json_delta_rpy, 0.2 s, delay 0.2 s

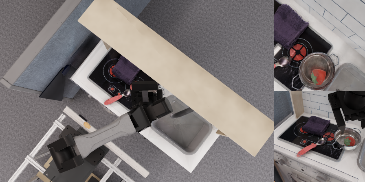R 308 -128 98, 44 20 -88, 61 -78 13, 65. Camera 255 -117 1251, 6 5 -100, 61 -80 -1

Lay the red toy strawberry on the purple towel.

{"arm": {"position": {"x": -0.4, "y": 0.0, "z": 0.0}, "rotation": {"roll": 0.1, "pitch": 0.1, "yaw": 0.1}}}
